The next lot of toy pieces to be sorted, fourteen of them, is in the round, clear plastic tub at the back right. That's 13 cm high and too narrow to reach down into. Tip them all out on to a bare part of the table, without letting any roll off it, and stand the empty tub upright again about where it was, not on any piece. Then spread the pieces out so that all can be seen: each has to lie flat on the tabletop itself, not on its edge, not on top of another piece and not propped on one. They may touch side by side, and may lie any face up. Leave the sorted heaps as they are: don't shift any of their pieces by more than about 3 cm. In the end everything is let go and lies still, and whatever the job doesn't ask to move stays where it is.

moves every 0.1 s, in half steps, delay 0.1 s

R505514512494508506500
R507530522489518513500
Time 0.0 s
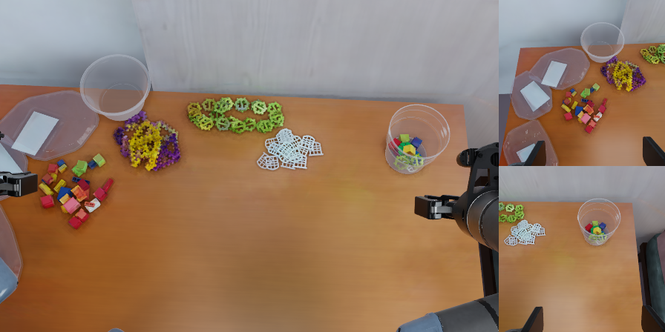C567 R582735338500589545600501497088 L401730346501587550600501496087

R515560545478536527493
R522584563470550538493
R527606581463564548487
R531620590457572555488
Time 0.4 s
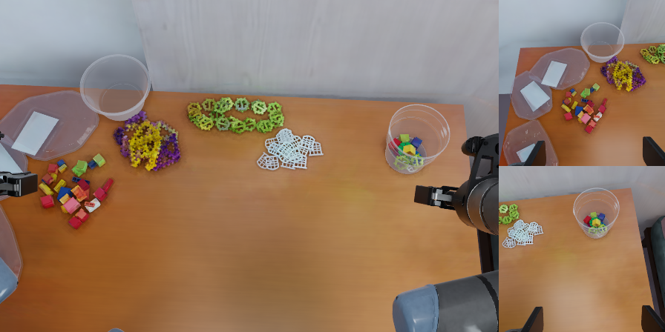C567 R584743343497593537598511482084 L401730346501587550600501496087

R534628598453578559485
R534632602451580561489
R536634604451582563486
R536634604451584563489
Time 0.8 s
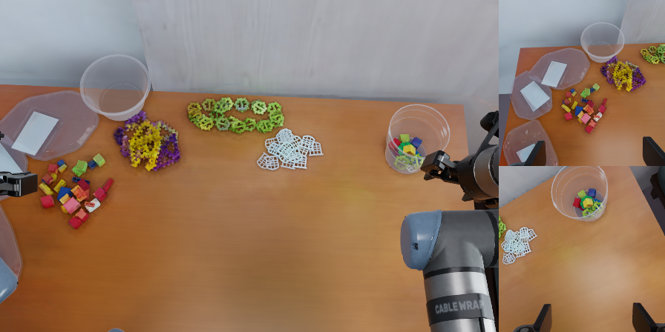C567 R588760356480596520578527444071 L401730346501587550600501496087

R536634604451584563486
R536634604449584561489
R536636606449582561486
R536636606449582561489
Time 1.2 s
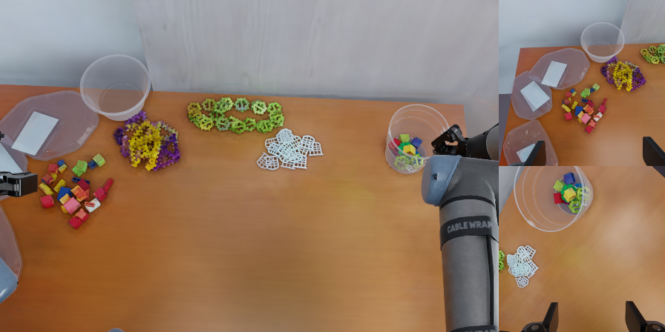C567 R592776369461592510546529416060 L401730346501587550600501496087

R534632604451580561487
R534628602453578559489
R529608587459566550490
R524590573466556542493
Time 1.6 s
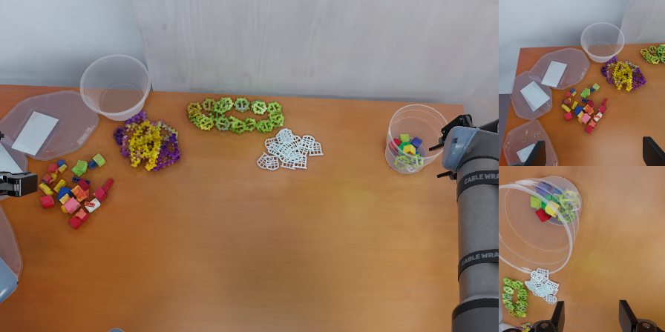C567 R596792380443582509511518402049 L401730346501587550600501496087

R517562549478538529495
R512538531487524519500
R507520518493512510500
R505510510496506504500
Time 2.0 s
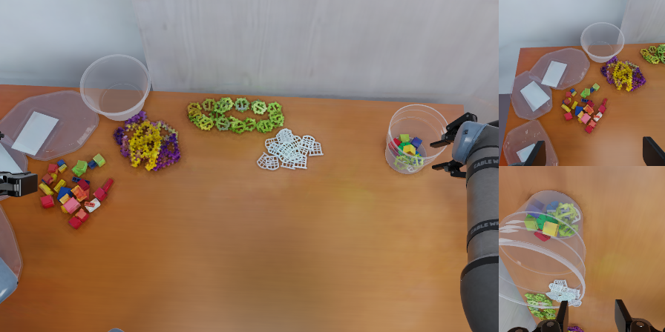C567 R597797385437577510497511401046 L401730346501587550600501496087

R502504506
R500502504
hold
hold
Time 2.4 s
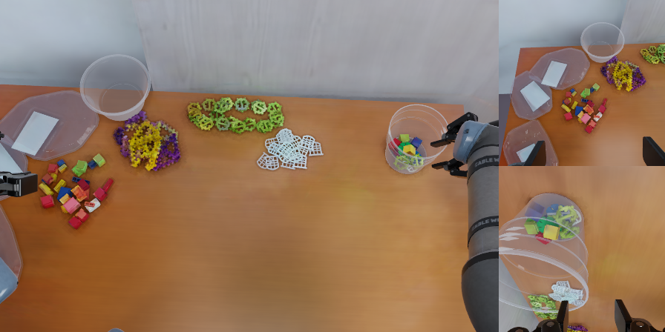C567 R598798385436576510496510401046 L401730346501587550600501496087

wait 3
R490514503
R480530505
R470548508500500500491
R463562510500500500491
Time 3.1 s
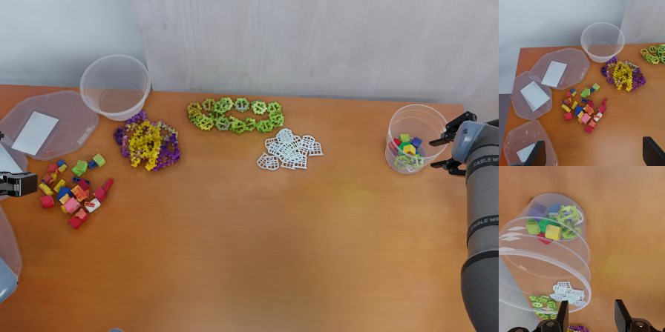C567 R596801386436576511496510401046 L401730346501587550600501496087

R461566510500500500487
R459566510500500500487
R468550508500500500486
R478534503500500500490
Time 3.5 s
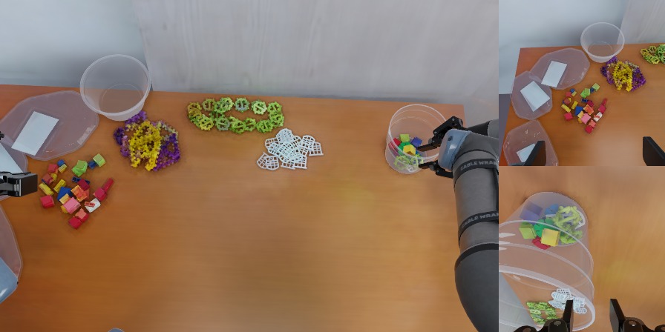C567 R592807388436576511496511401035 L401730346501587550600501496087

R486520501500500502466
R492512498498500502468
R496508498498500502471
R498506498498500500474
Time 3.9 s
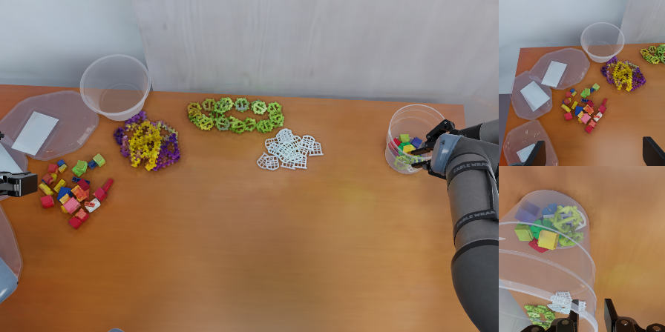C567 R590809388436576511496511401012 L401730346501587550600501496087

R498504498498500500482
hold
hold
hold
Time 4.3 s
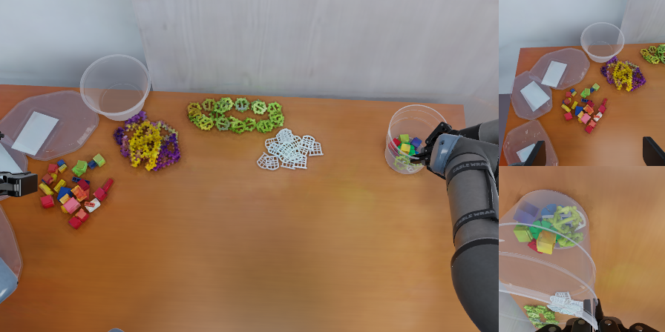C567 R590810388436576510496510401005 L401730346501587550600501496087

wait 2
R502480498500500496496
R504462498500500494496
R506450496501500486496
R506438496501500480496
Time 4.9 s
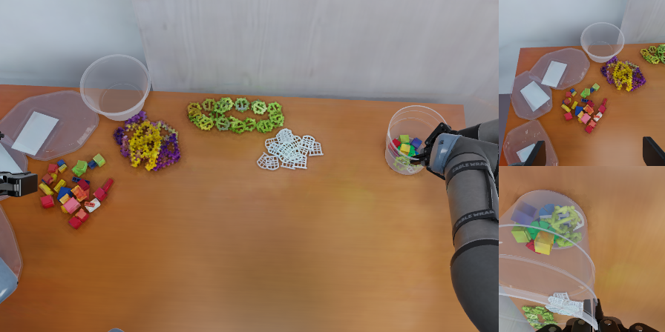C567 R590808387437577509496509400005 L401730346501587550600501496087

R509442485502500464496
R511450473501500450496
R509464451500500426496
R508474433499500406496
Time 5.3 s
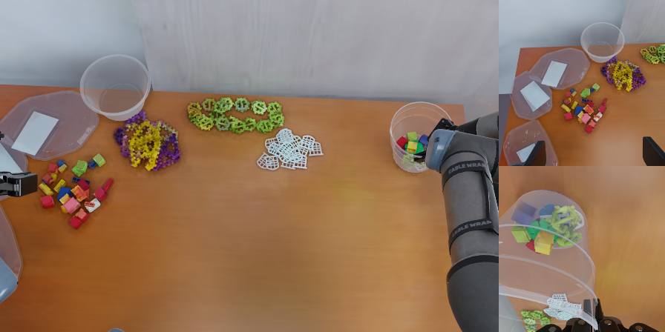C567 R591803385450586509498509400005 L401730346501587550600501496087

R503490420498500390496
R501500410499500382496
R494516400499500380496
R488526395501500380496
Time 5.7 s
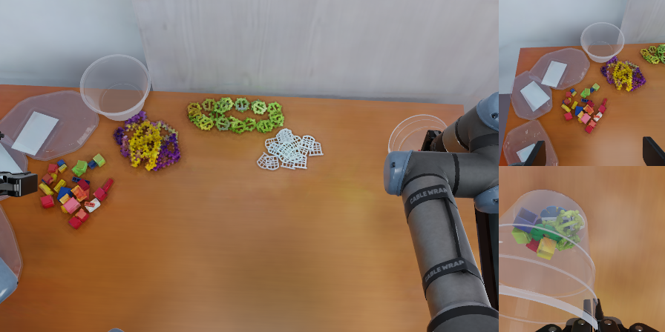C567 R590803374494600505502506400005 L401730346501587550600501496087

R479540385501498380496
R473552377501498380496
R469556384502496388496
R466556392502496394496
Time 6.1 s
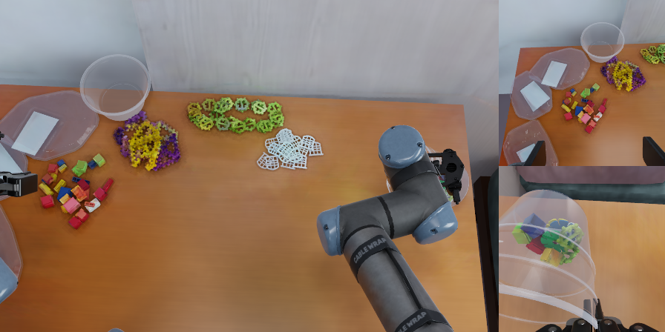C567 R587810359543590503504501400005 L401730346501587550600501496087

R463536412503496406496
R458520428501496416496
R451506447502496430496
R446498459501496440496
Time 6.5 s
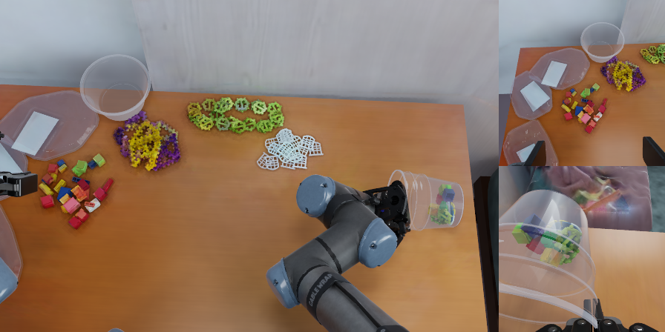C567 R582815348576565503505499400005 L401730346501587550600501496087

R426494472501496452496
R409492483502498462496
R381494491500498470496
R362494496501500478496
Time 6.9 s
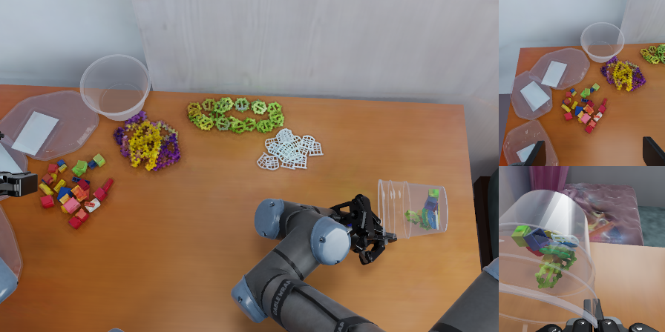C567 R574814345586552504506498400005 L401730346501587550600501496087

R342496497501500486496
R328496500501500490496
R312498501
R302498501
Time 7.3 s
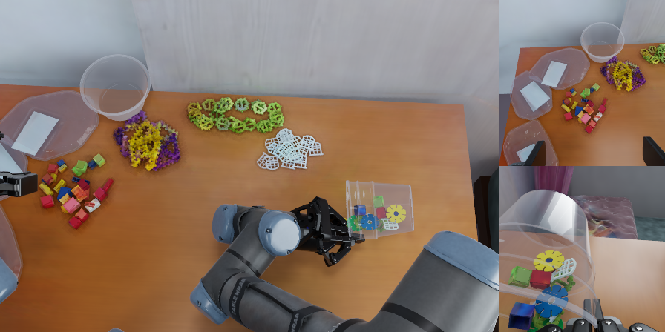C567 R555814345589546504506497400005 L401730346501587550600501496087

R294498502
R290498500
R286498500
R284500498
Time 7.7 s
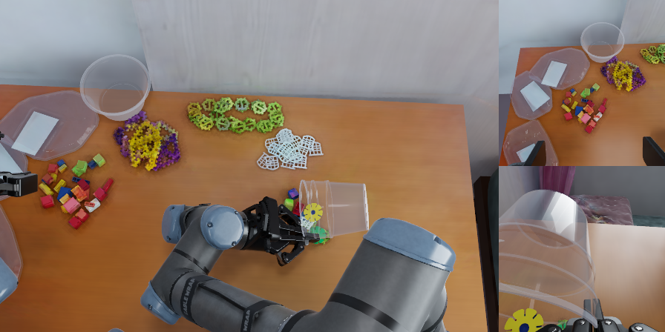C567 R530814345589545505506498400005 L401730346501587550600501496087

R284500498500500498496
R283500496
R297498493500500496496
R309498491
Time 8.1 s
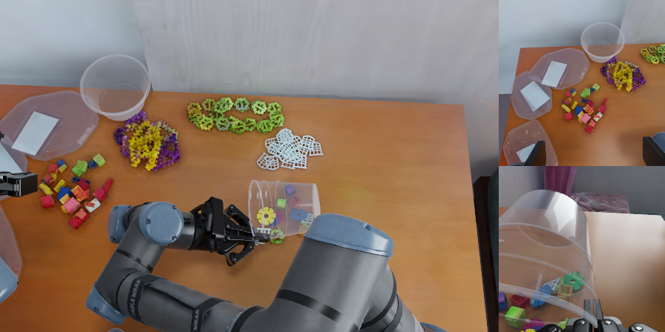C567 R504814345590544505506497400005 L401730346501587550600501496087

R333498481500500492496
R350498472499500490496
R376498463499500488496
R393498456499500486496
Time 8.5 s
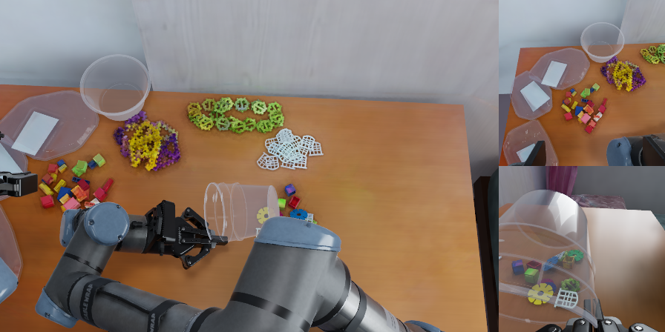C567 R484814342591541505506497400005 L401730346501587550600501496087

R419494456499500484496
R438490459501500482496
R460492470501500486496
R475492481502500492496
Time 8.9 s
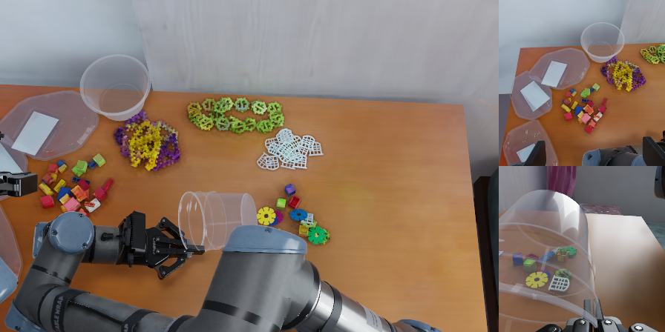C567 R475813337594534505506496400005 L401730346501587550600501496087

R485496491
R492498496
R496498498
hold
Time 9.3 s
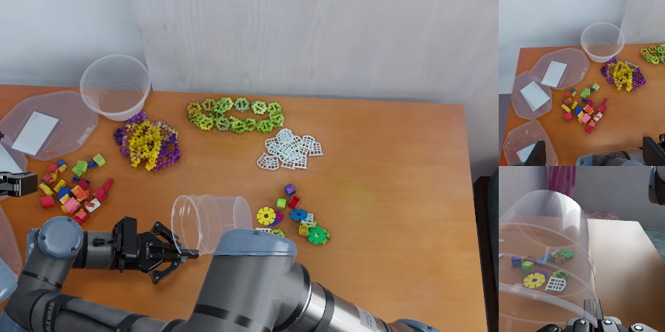C567 R473813336594533505506497400005 L401730346501587550600501496087

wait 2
R516490507500500506496
R535480514499500514496
R564474526499500524496
R588472537500500534496
R623478549501500546496
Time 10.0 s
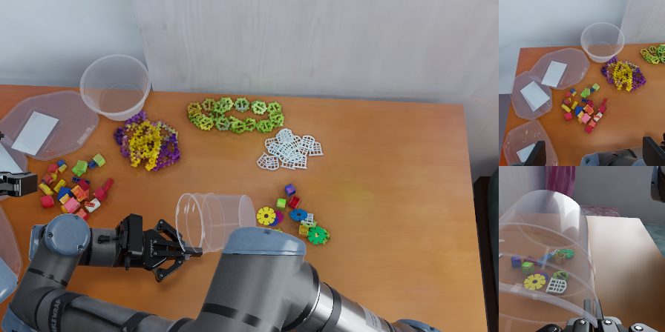C567 R478811338592539504506497400005 L401730346501587550600501496087

R652482560503500558496
R691484575504500574496
R721484586505500586496
R742464595505500596496
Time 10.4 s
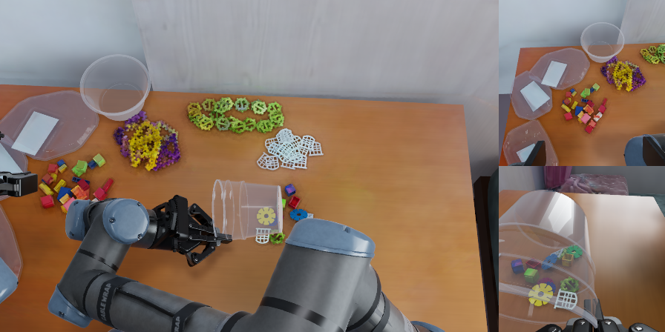C567 R497809346579561504506499400005 L401730346501587550600501496087

R756446600506500602496
R760434604506500608496
R760430604508500612496
R758436606509498616496
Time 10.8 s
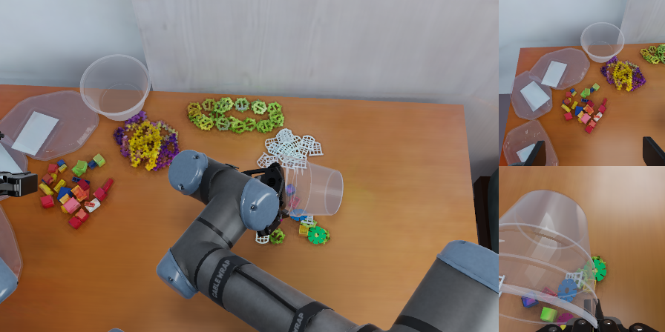C567 R527803358546589504505502400005 L401730346501587550600501496087

R754444606511498618496
R742458605513498615496
R730468603512498613496
R714484598512500607496
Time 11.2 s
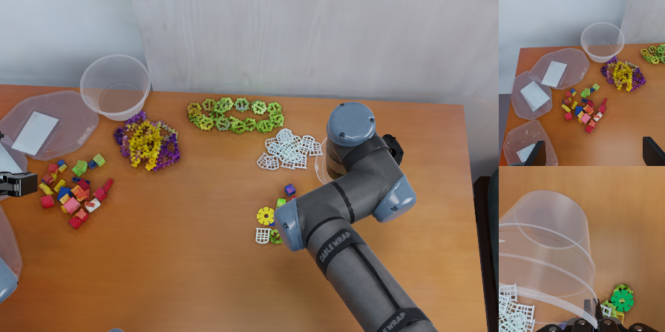C567 R556798371498600505502505400004 L401730346501587550600501496087

R698498597512500603496
R675514586511502594497
R655526579511502586497
R622542563508502570497
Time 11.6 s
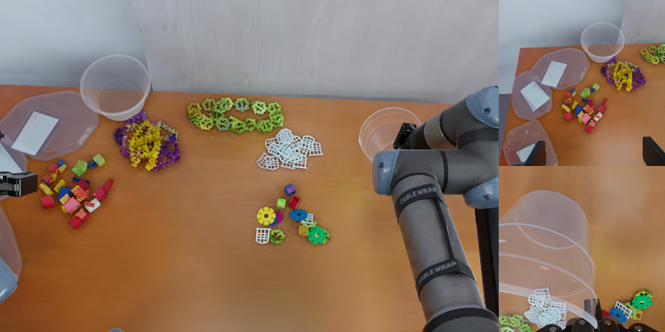C567 R578798382457590508499508400004 L401730346501587550600501496087

R595554549505502558497
R564558532504502540497
R539558518503500526497
R523550509501500514497
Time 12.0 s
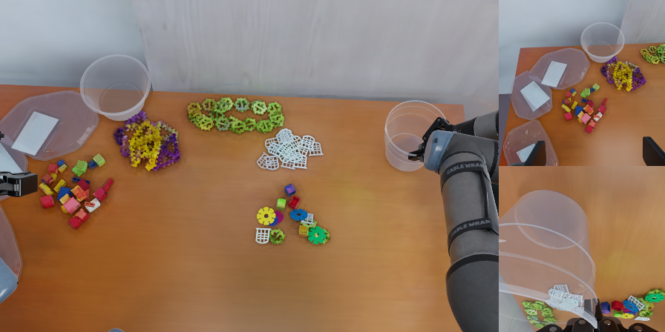C567 R589804388438578510496510401004 L401730346501587550600501496087

R512542503500500506497
R506530502
R504520500
R502514500500500500532
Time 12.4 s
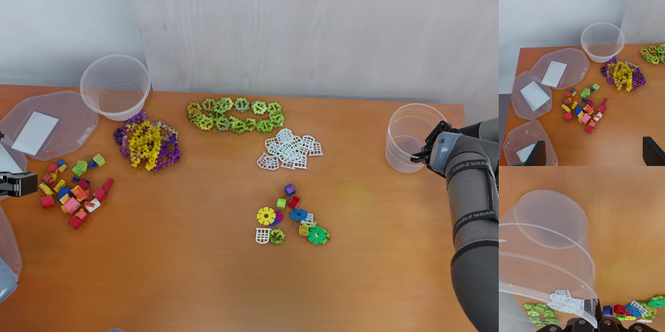C567 R590809388436576510496510401004 L401730346501587550600501496087

R502510498500500500532
R502506498500500500532
R502504498500500500532
R502502498500500500524
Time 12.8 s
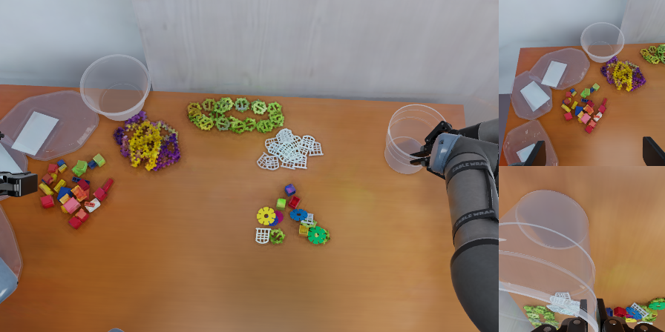C567 R590810388436576510496510401032 L401730346501587550600501496087

R500502498500500500508
R500500500
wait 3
R514476499
R526452497
R518424469
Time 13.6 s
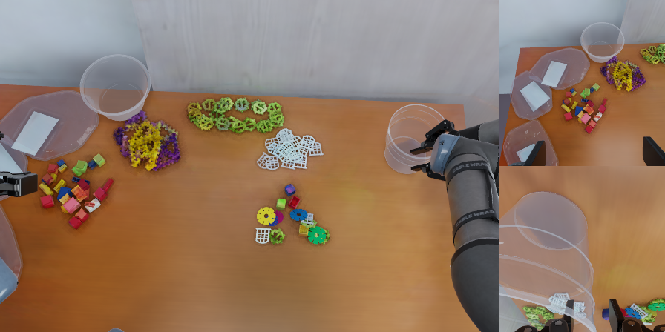C567 R591809388436576510496510401035 L401730346501587550600501496087

R507400444
R453418416500500494500
R404444395499500490500
R354478404497502476492
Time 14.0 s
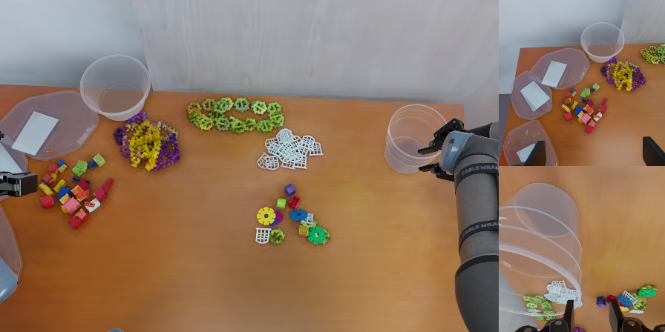C567 R589799381437577510496510401035 L401730346501587550600501496087

R321504418494502466492
R302522435493502454486
R293532448491504448486
R289536456493504444484
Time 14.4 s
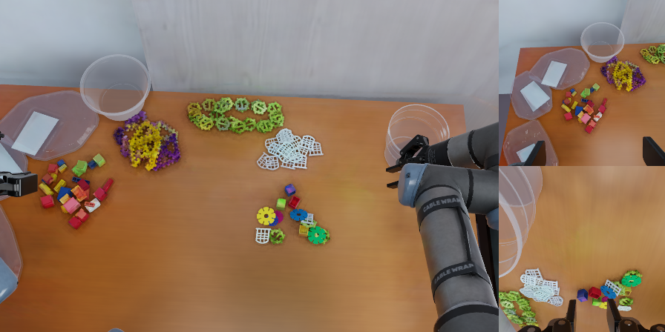C567 R564801371452587507497506400026 L401730346501587550600501496087

R285538460493504444488
R286538462493504442485
R284538464493504442487
R288538464493504444485
